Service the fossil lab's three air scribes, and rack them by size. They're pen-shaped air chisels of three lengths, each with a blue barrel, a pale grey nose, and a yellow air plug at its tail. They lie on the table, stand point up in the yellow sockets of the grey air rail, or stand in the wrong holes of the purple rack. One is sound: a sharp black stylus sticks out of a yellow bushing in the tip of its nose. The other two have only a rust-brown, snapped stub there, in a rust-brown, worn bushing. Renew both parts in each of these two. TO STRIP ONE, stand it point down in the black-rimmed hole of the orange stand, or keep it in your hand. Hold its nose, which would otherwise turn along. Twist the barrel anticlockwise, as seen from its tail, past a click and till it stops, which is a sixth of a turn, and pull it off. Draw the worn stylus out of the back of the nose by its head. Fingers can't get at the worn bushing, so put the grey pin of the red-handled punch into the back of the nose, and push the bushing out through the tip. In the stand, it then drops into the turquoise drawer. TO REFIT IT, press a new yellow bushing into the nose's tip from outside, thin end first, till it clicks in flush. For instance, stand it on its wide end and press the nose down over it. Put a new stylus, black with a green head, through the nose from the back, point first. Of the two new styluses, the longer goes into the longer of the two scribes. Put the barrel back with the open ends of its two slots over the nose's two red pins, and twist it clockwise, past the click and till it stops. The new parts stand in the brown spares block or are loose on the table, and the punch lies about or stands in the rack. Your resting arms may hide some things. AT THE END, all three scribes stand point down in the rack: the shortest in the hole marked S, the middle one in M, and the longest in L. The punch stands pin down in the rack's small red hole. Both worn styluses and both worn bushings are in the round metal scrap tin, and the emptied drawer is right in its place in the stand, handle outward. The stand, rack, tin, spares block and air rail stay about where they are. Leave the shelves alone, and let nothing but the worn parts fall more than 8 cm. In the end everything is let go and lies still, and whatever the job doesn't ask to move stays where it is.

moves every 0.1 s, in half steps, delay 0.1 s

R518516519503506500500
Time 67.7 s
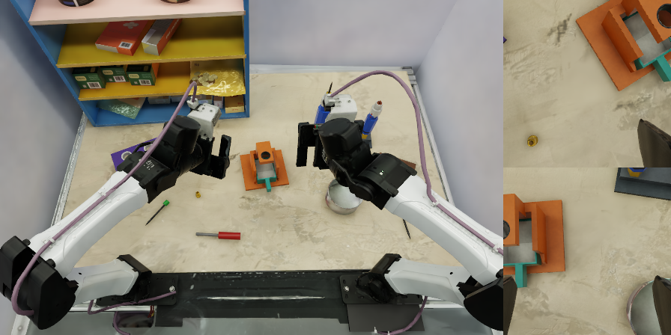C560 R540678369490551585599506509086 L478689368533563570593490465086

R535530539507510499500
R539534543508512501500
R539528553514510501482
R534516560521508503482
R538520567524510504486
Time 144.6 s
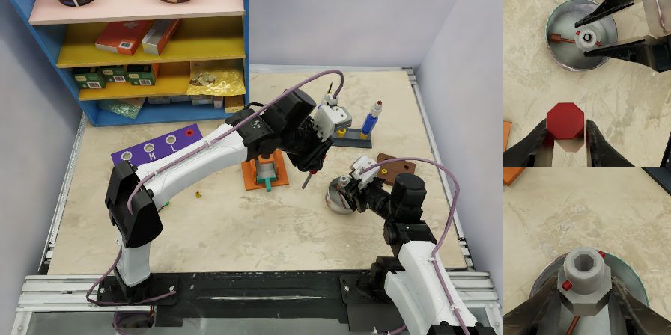C560 R562712361444535575575484564028 L542680358575563521540483410019

L578418528510492437490
L568436522507492437490
L555456516506494445490
L546446511508496454490
L543426511514500457490
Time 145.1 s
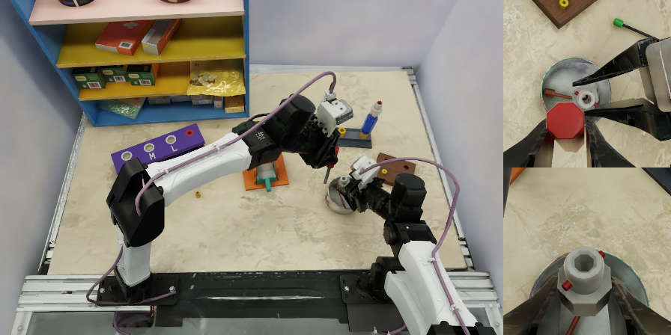C560 R562712361444535575575484564028 L550681362584548527542475413019

L538426508515500464490
L532442504511502470490
L528454500511502475490
L527462498509502477490
L527466498508502478490
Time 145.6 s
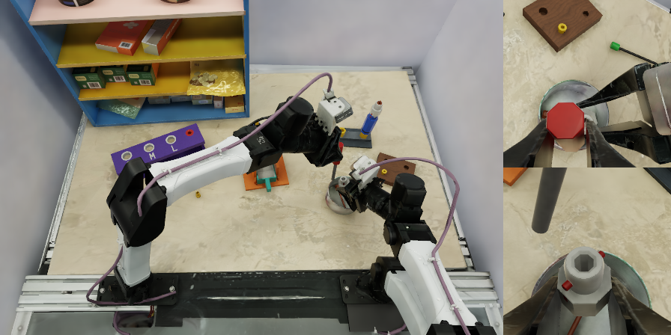C560 R562712361444535575575484564028 L553680364587541529542473413019

L527466498509502480490
L527460498509504480490
L527458498509504480490
L526460497507504481490
L525462495507504481490
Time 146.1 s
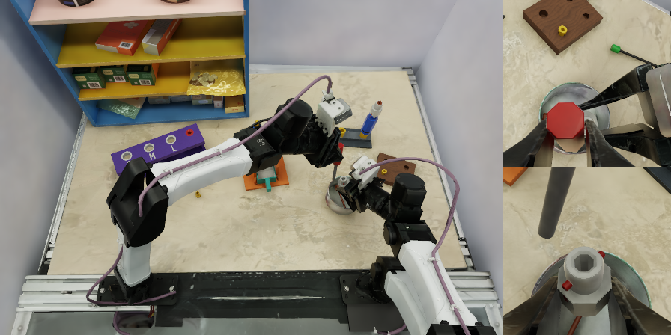C560 R562712361444535575575484564028 L553680364587539530541473413019

L525462495506504482490
L523464496507504484490
L519468497506502485490
L513472500505502488490
L508478501504502492490
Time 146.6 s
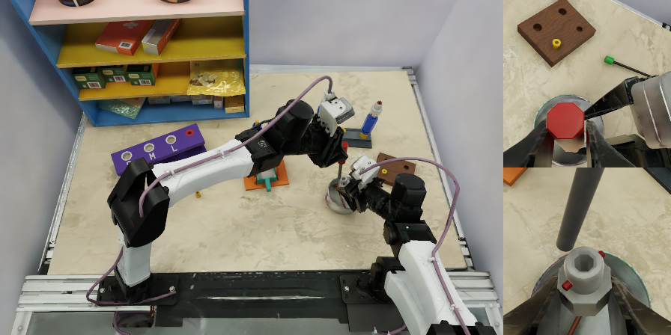C560 R562712361444535575575484564028 L556678363589534530539473412019

L503488500
L500496500
hold
hold
hold
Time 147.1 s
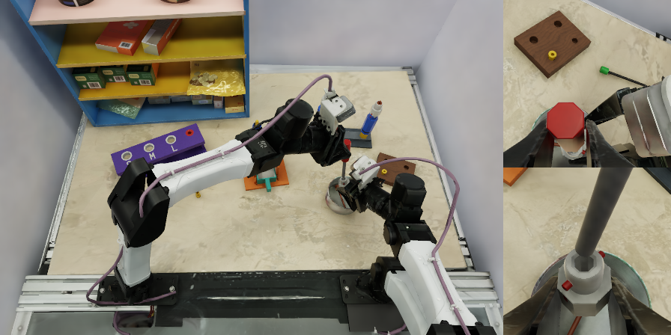C560 R562712361444535575575484564028 L557676363591531529538473411019

L494494502
L490488503500498503490
L490488503
L490488503
L491486505
L491486505
L492484506
L494480505
